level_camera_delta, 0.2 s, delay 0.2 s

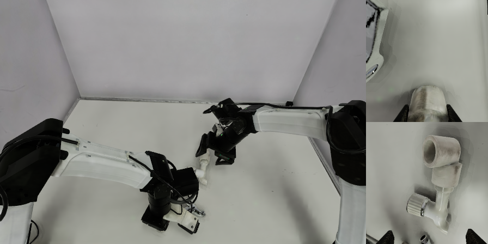R 98 594 485, -44 89 11, 89 45 -10, 76. L -50 655 291, -1 100 0, -37 -1 -93, 38. Camera 682, 1 66 75, 100 -2 0

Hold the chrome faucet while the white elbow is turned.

R495501478506492497502 L500476501500500498462
